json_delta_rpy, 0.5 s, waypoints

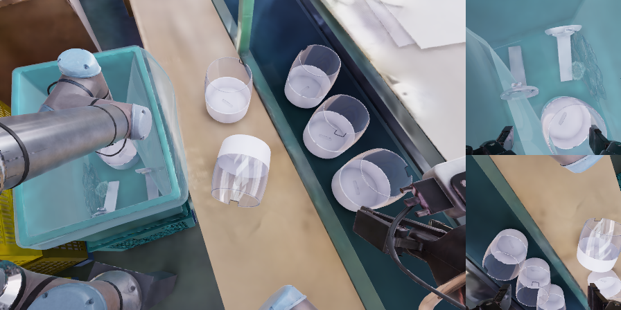R 256 -193 415, 48 -1 -88, -2 100 -2, 88. L 453 452 7, -6 8 -99, -21 97 10, 87. Camera 150 31 740, 41 3 -91, 22 -97 6

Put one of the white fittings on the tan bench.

{"left": {"position": {"x": -160.1, "y": 50.1, "z": -215.1}, "rotation": {"roll": -4.2, "pitch": 16.8, "yaw": 7.6}}}
